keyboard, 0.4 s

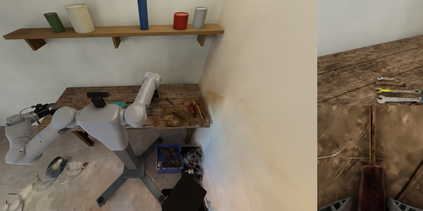R -73 924 888, -15 98 -11, -60 0 80, 27. L -845 726 637, 46 26 85, 88 -3 -47, 83. Camera 942, -1 76 65, 100 2 0

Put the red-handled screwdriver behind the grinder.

R> x27
